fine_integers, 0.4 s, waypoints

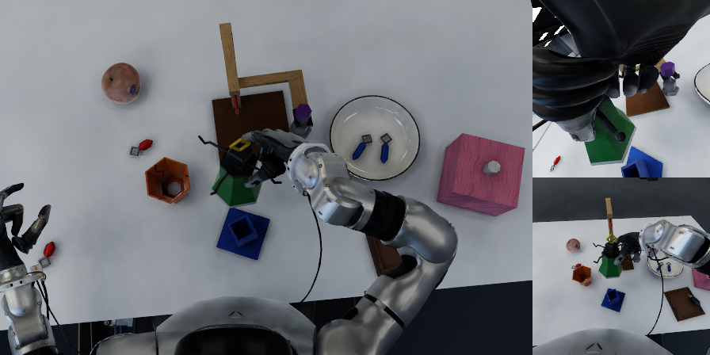R 288 -11 200, -34 57 -75, -94 -22 26, 53, tips -17 -63 139, -16 -131 135, 0 -77 86, 15 -79 83, 27 -83 74. L 238 331 197, 77 -63 -1, 60 73 33, 43, tips -3 69 135, -4 126 132, 6 81 80, 21 84 75, 35 84 71. Camera 69 -38 956, 26 0 -97, -1 -100 0
28792,-1115,19963,-20745,18057,9845,5348,-1650,-6343,13889,-1582,-13125,13479,26,-7658,8600,1508,-7934,8258,2714,-8306,7375,23836,33108,19672,7773,13855,-2707,4264,-256,6924,13470,-445,12568,13249,620,8057,7952,2062,8351,7536,3535,8390,7080

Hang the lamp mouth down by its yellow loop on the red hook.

32173,-1696,19691,-20749,19082,7048,4033,-1679,-6257,13895,-1593,-13162,13474,26,-7658,8600,1507,-7934,8258,2714,-8305,7378,23543,33983,19356,7518,14016,-2612,4028,-257,6923,13470,-465,12646,13249,610,8069,7919,2064,8348,7545,3535,8390,7078
